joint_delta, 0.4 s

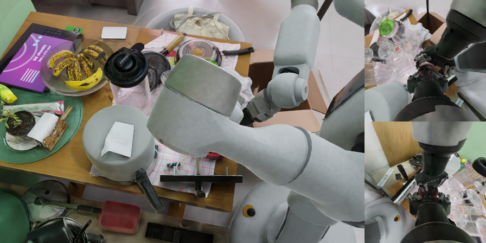R joints 10 61 -85 128 92 -32 59, 350 50 136, 51 37 -77, 82 -48 31, 80. L joints 125 70 -58 -121 -79 19 2, 351 45 132, 13 -28 -95, -97 14 -18, 20. Camera 178 520 1040, 27 -44 -85, -86 -52 0

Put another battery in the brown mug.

R500500500500500500500483 L368447529465550485626499
